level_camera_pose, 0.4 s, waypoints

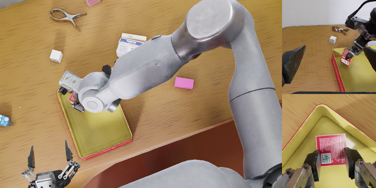R -196 1243 285, -30 94 16, 44 -1 90, 36. L -244 1076 120, -17 26 95, 98 -1 18, 88. Camera 1299, 0 97 23, 100 0 0
R451811321470594516544499590036 L439769280483526595598499518088

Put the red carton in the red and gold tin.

R450814321470594516543499590000
